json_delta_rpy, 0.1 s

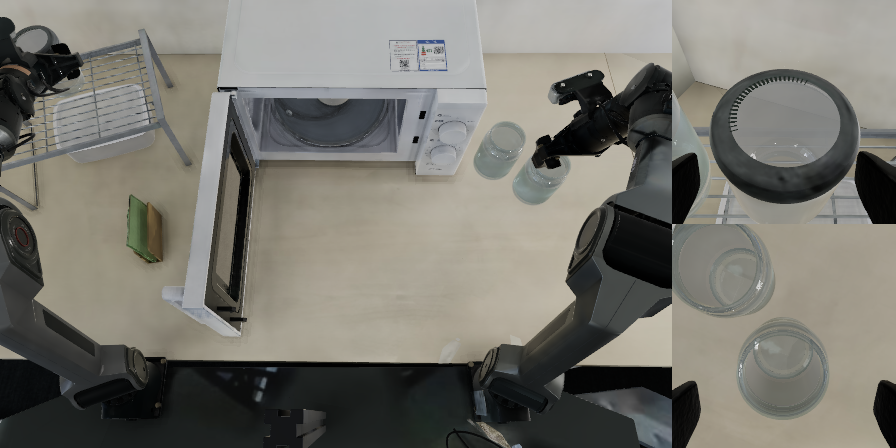R 380 -431 155, 21 7 -98, 35 -94 1, 99. L 511 477 237, 79 28 -55, 33 -94 0, 88. Camera -47 -48 866, 38 2 -93, 1 -100 -2

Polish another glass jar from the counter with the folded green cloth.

{"right": {"position": {"x": 0.0, "y": 0.0, "z": -11.6}, "rotation": {"roll": -0.5, "pitch": 1.6, "yaw": -0.2}}, "left": {"position": {"x": -12.7, "y": -5.6, "z": 3.9}, "rotation": {"roll": -0.3, "pitch": 1.5, "yaw": -0.1}}}
